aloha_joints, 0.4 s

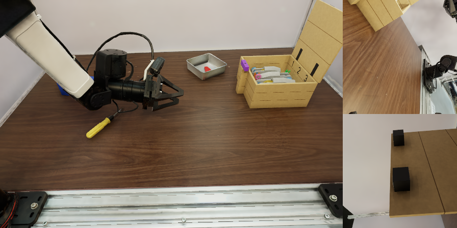R joints -44 53 19 38 -68 103, 278 -453 255, 92 40 2, -4 15 -99, 57. L joints -42 115 46 51 46 -44, 263 4 95, 2 -98 -21, -54 -18 82, 63. Camera -215 10 454, 75 1 -66, -1 -100 -3
[-0.730, 2.007, 0.810, 0.889, 0.802, -0.766, 0.71, -0.766, 0.928, 0.336, 0.671, -1.179, 1.805, 0.65]

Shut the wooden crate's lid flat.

[-0.730, 2.007, 0.810, 0.889, 0.802, -0.766, 0.70, -0.782, 0.940, 0.310, 0.743, -1.191, 1.765, 0.66]
